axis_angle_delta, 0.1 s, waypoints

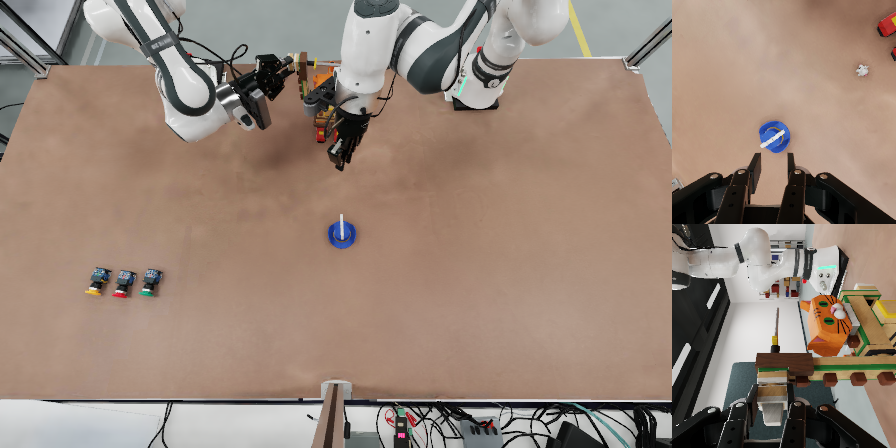R 132 -118 286, -65 76 -4, 2 -3 -100, 31. L 428 30 267, 21 -14 -97, -81 54 -25, 30. Camera 826 28 928, -33 -2 -94, 0 100 -2

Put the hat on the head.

right position: 0.1 -0.1 0.1; rotation: -0.93 -0.32 -0.20 0.4; gripper: 0.0
left position: 2.8 -0.5 -3.6; rotation: 0.36 -0.15 -0.92 19.4; gripper: 3.0
